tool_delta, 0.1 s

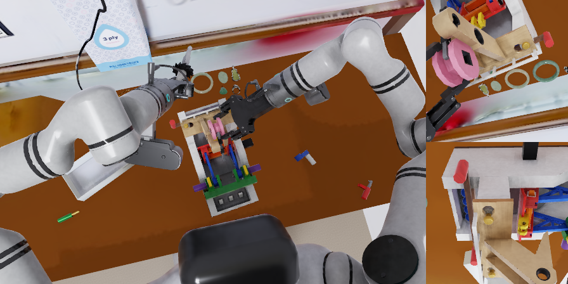R 25 700 221, -67 71 -23, 33 0 -95, 44. L -71 636 294, 17 81 57, -98 8 17, 17. Camera 975, 0 97 25, 100 0 0

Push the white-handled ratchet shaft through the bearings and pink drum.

R504500504500500500456 L500500500500500500483
